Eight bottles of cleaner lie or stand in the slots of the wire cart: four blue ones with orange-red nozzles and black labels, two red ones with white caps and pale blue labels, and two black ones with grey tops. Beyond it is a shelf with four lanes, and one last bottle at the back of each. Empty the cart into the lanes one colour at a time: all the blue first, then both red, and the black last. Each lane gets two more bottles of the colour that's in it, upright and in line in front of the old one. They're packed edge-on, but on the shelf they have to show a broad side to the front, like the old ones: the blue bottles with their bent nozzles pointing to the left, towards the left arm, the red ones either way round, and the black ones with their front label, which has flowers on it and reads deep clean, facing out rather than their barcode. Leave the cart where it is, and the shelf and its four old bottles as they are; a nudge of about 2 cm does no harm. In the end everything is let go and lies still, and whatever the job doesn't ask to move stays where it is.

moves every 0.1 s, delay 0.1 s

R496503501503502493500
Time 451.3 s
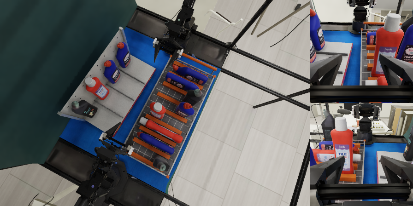C578 R511691338459506409409501541062 L473691263539508592592500461063

R491505501506504486500
R488503502507507481500
R487499502506508480500
R489501501507509480500
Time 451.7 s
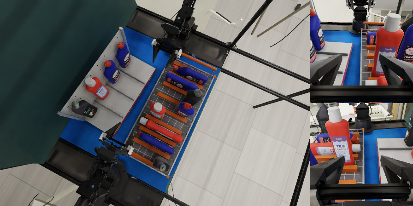C578 R509695339457520412412512546062 L473691263539508592592500461063

R491502500507509481500
R493502499508510483500
R495500499509510485500
R498500498509509486500
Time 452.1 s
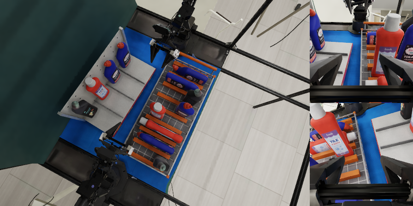C578 R506698340455540420424530558062 L473691263539508592592500461063

R499500497508510486500
R501501497508511485500
R504502496508511485500
R506502495507513486500
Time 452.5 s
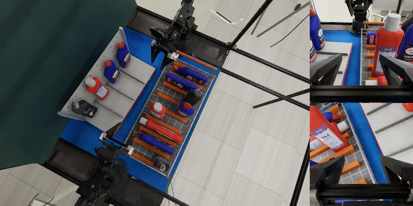C578 R506701340454558432440536571062 L473691263539508592592500461063

R508502494507513486500
R511502494508513487500
R512502494508514487500
R514503494507515487500
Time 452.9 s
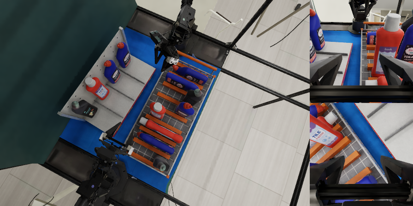C578 R510704339456573447461538584062 L473691263539508592592500461063

R515502493507515488500
R517502493507515489500
R519503493508515489500
R521503493507516489500
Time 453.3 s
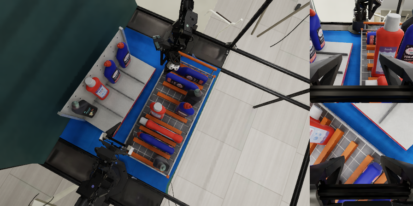C578 R516708338460584464485533593062 L473691263539508592592500461063

R522503493507517489500
R524504493507517489500
R524504493507517489500
R525504493507517489500
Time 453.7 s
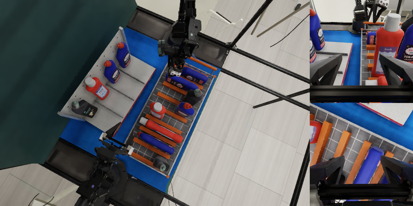C578 R524711336467593481510523597062 L473691263539508592592500461063

R526504493507517490500
R527505493508517490500
R528507493508517490500
R524511493506514492500
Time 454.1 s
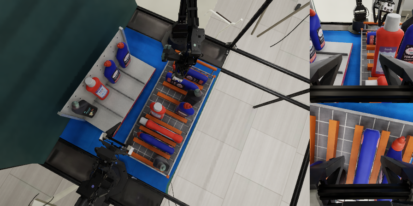C578 R531715334476597496531512594062 L473691263539508592592500461063

R519513495504511494500
R515511496503508495500
R512507496502506496500
R507505497500504498500
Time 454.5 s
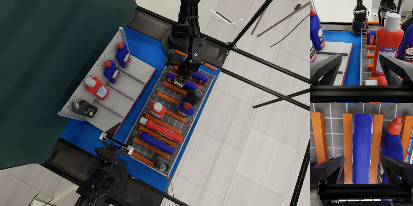C578 R539722333485599508546500589062 L473691263539508592592500461063

R504504497
R502504498
R502505500
R502506502
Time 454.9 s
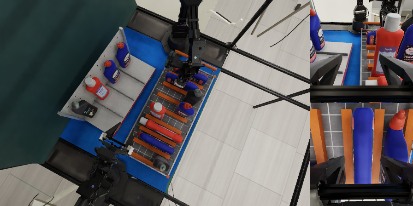C578 R540724331487599507548500588062 L473691263539508592592500461063

R501506502
R501505503501501500500
R501501502
R501499502
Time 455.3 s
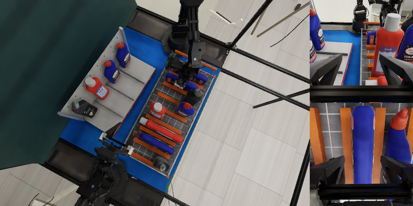C578 R540727331487599508549500587062 L473691263539508592592500461063

R500498502
R501497502
R500497502
R500497502
R500497502
R500497502
R500497502
R500497502
R500497502
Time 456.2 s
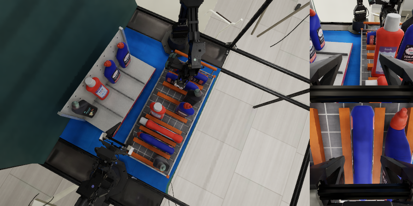C578 R540727331487599508549499587062 L473691263539508592592500461063

R500497501
R500497501
R501497501
R501497501
R501504500498499499500
R501510499
R500508499
R500508500
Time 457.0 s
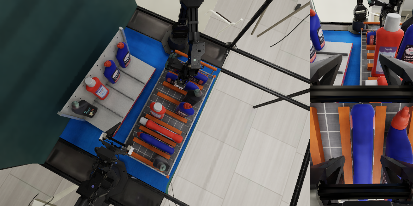C578 R541729331488599507549500587062 L473691263539508592592500461063

R500509500
R500510500
R500509500
R500509501500500499500
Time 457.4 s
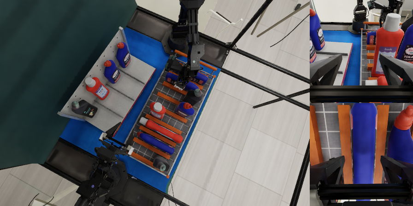C578 R541732331488599507548500588062 L473691263539508592592500461063

R500509501
R499508502
R499505501
R499502501
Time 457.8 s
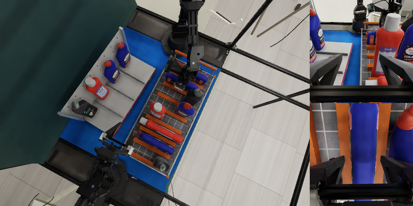C578 R541735331489599507548500588062 L473691263539508592592500461063

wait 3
R498500502
R499500501
hold
hold
R499500501500500500460
R499500500499501500460
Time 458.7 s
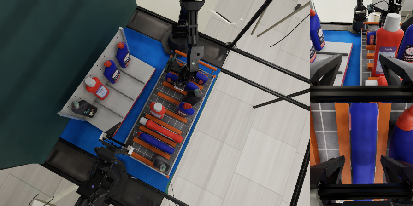C578 R541736331489599507548499588055 L473691263539508592592500461063

R499500500500501500460
R499499500499500500460
R499499500499500500460
R499499500500500500460
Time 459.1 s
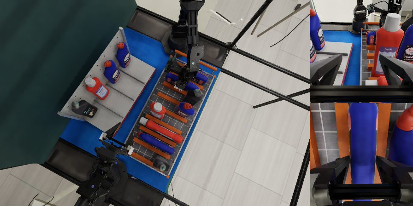C578 R541736331489599507548499588044 L473691263539508592592500461063

R499486500 L498504502494498498500
R499473499499500500490 L497508505487497495500
R498460498496501499490 L496509506482495493500
R497451495492502498490 L496509508480494492500
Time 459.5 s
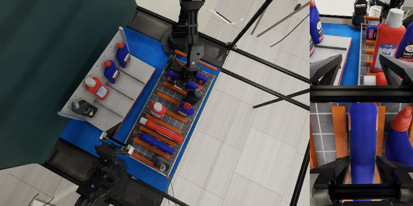C578 R541733333489599510549497587044 L472693264537516591593494463063

R493455497488504495490 L497510507480493492500
R490461500485506493490 L497509506480493492500
R486467502482508491490 L499509504480493493500
R485473505482510491490 L500508503480493493500
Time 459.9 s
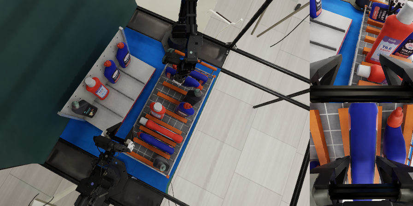C578 R539721333496600499554503584044 L471698265533535587593475474063

R485479508481511490490 L502507502481493494500
R485480508481511490490 L503507501481493493500
R486482508480511490490 L506506499481493494500
R486483506480512491490 L508505498481493493500
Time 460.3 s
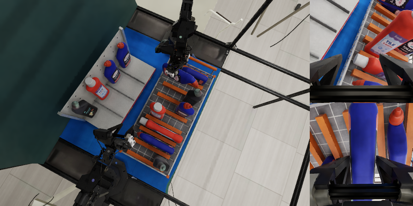C578 R533715336506598479566511575044 L471703266529554579592463492063

R484483505480512492490 L510505496482493494500
R482483503480513492490 L510505496482493494500
R480483503480514492490 L512505495482493494500
R478484502480515493490 L513504494482493494500
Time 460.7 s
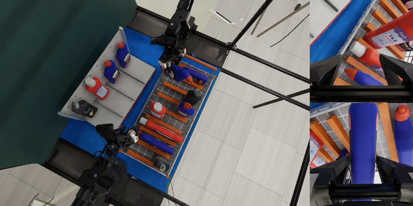C578 R528712339511591461576517563044 L474707265527568568589456508063

R475485503480515494490 L515504493482493494500
R474487503481515495490 L516504492481492494500
R473491504481516495490 L516504491481492494500
R472492504481517495490 L517504490481492495500
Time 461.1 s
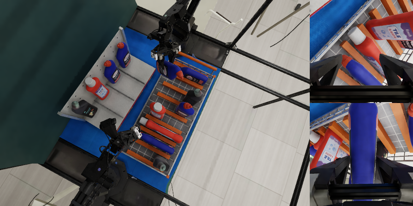C578 R519709342509579439588522542044 L478711262526582550583454531063

R470494504481518495490 L518504489481492495500
R469494505481517495490 L519503489481492495500
R469496506481518495490 L520502488481491495500
R468496507481518496490 L521501488481491495500
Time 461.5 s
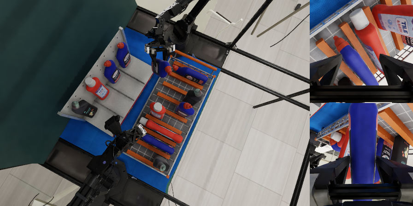C578 R509709345500565424596522519044 L484714258526591532576460551063

R468497508482518496490 L521502486481492495500
R468496508482518496490 L521502487481492495500
R467497510481518495490 L521501486481491496500
R467498511481518496490 L522500486481491496500
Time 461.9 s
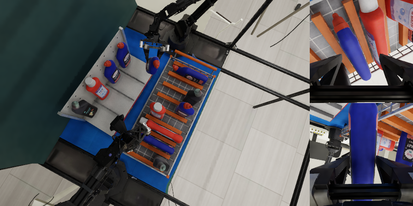C578 R499711349486550415598519495044 L491716253529595512567471568063

R467498512481518496490 L523501485481492496500
R467498513481518496490 L523500485481492495500
R468500515481518496490 L523502485481491495500
R467502517481518496490 L524503485481491496500
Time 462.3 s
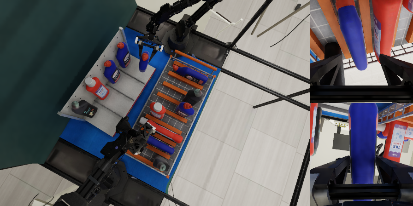C578 R488713353470535411595511472044 L498719248532594493558487581063

R470506515483516497490 L521507486484494496500
R476508512486512498490 L518508489488496497500
R481508509489509499490 L514508491490496497500
R485505507491507500490 L511507492492497497500
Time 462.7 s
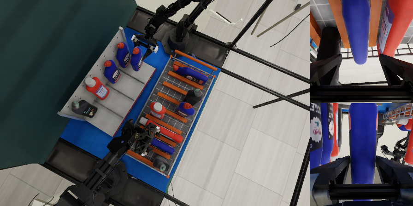C578 R480717359457523413590502456044 L504722244537590478551500586063

R489500504493505500490 L507504493495498498500
R492500503495504501490 L504505494497499499500
R494501501496502502490 L502507494
R495502501497501501490 L501508494
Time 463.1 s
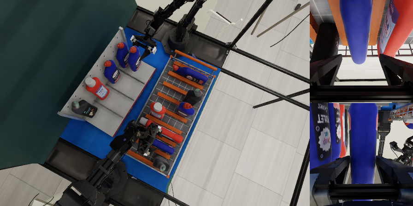C578 R477720360453520414588499452044 L507725244539589475549503587063

R495502502497502501490 L501507494
R495501502497502502490 L502506493
R495501502497502502490 L501507493
R495500501496501502490 L501505494
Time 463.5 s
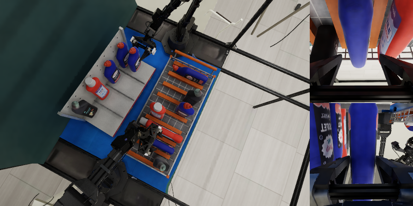C578 R476723360452520414587499451044 L508727244539589475548503587063

R496497501497501501490 L500502494
R497495501497501501490 L500500495
R497494501497501502490 L500499494
R497494500498501502490 L499500494
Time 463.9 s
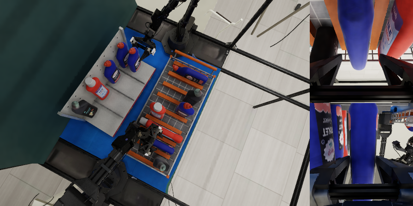C578 R476724361452519414587498451044 L508729243539589475548503587063

R497493500498501502490 L500499494
R497493500498501502490 L500498495
R497494500497501502490 L499499495
R497493500497501502490 L500498495
R497493500497501502490 L500498495
R497493500498501502490 L499499495
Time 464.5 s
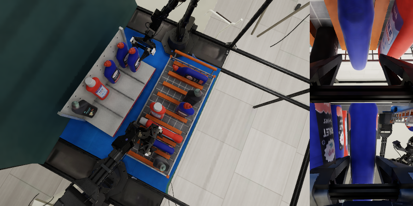C578 R475725361452519414587498451043 L508729243539589475549503587063

R497493500498501502490 L499499495
R497493500498501502490 L499499495
R497493500498501502490 L499499495
R495498503497503502490 L500505493
R493503505497506503490 L500511492498500499500
R494503504497505502490 L500510493
R495503504497504501490 L500510494
R496503503497502501490 L501509494
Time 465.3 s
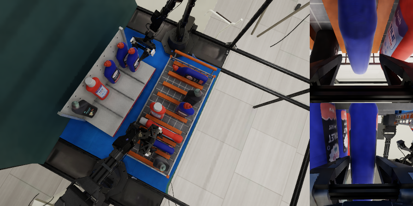C578 R474727362449518416585498447043 L508732243540588474549504587063

R496502503498502502490 L501509494
R497501503498502502490 L501508494
R498501502498501502490 L501508494
R498502502497501502490 L501507494
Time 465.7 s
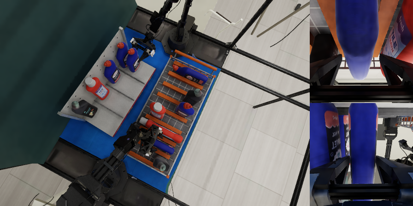C578 R474730363448518417584498446043 L509736242540588474548504587063

R498503502498502502490 L500507494
R498503502 L500505494
R499503502 L500502494
R500502502 L500500495
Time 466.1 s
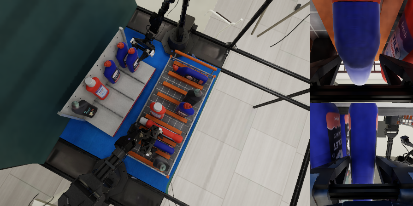C578 R473730363447515417584498446043 L509738242540588474548504588063

R500502502 L499499494
R500501502 L499500494
R500502502 L499500494
R500502501 L499499495
R500502502 L499498495
R499501502 L499498495
R500501502 L499498495
R500502502 L499498495
R500502502 L499498495
R500501502 L500498496
R500501502 L500498497
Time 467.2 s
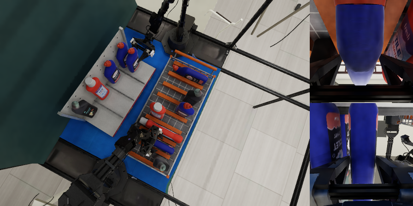C578 R473730363447515417584498446043 L509739241539588474548505587063

R499502502 L500497498
L501497499
L500498499
L501497500
L500497500
L501497500
L501497500
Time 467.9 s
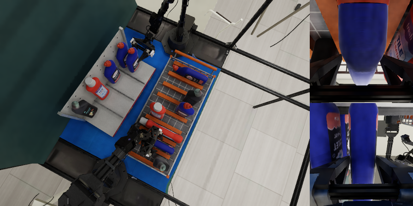C578 R473730363447515417584498446043 L509739241539588473549505587063

L500497500
L500497500
R500501501500500499519 L501497500501500500460
R500501501500500499519 L501497500501499500460
R500501501500500499515 L501497500501500500460
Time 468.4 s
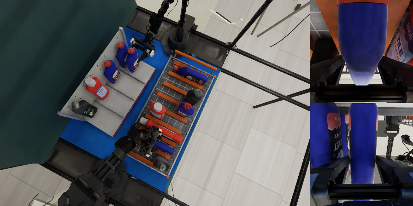C578 R473730363447515417584498446045 L509739241539588473549505587049

R501499499 L500497500500500500460
R502498498 L500497500500500500460
R502498498 L501497500501500500460
R502497498 L501497500
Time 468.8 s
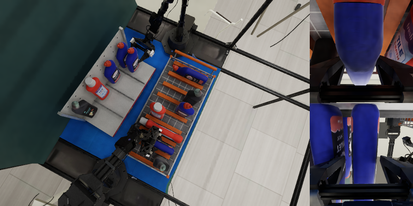C578 R473731364446516418583498445060 L509739241539588473548505587044

R508493507 L501485500
R514489517499499501500 L501472501
R515474521499497502500 L499458505503502499490
R515461519500494502500 L498449509506503498490
